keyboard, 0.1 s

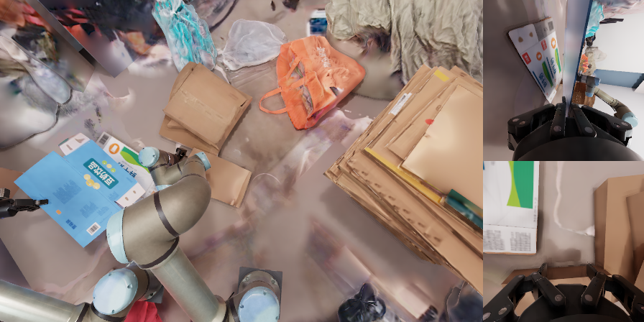R -366 1217 285, 12 98 14, 46 -18 87, 87. L -904 1065 92, 93 29 21, 27 -95 14, 6. Camera 1255, -6 97 24, 100 6 0

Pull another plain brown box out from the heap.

R> a1 w1 L> x6
